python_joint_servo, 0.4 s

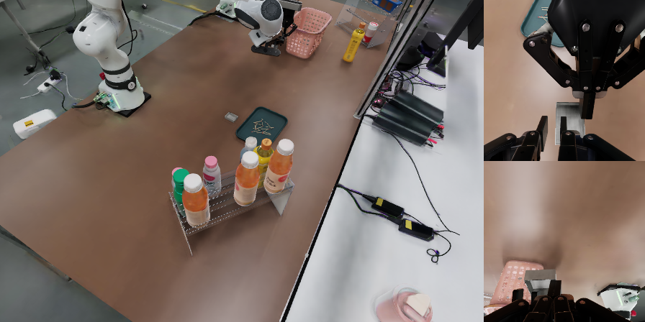R joints 17 23 20 -109 50 133 74, 471 -29 222, -20 67 -71, -96 -28 0, 1. L joints -31 22 -15 -107 -17 147 44, 501 7 222, 8 -42 -91, -96 -28 5, 18. Camera 888 -1139 884, -24 54 -81, 87 49 6
right.servo_j([0.290, 0.400, 0.341, -1.899, 0.866, 2.322, 1.297])
right.gripper.move(0.001)
left.servo_j([-0.544, 0.385, -0.260, -1.866, -0.295, 2.568, 0.765])
left.gripper.move(0.018)

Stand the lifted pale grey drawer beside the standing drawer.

right.servo_j([0.286, 0.398, 0.339, -1.900, 0.866, 2.315, 1.290])
left.servo_j([-0.478, 0.222, -0.272, -2.012, -0.351, 2.528, 0.809])
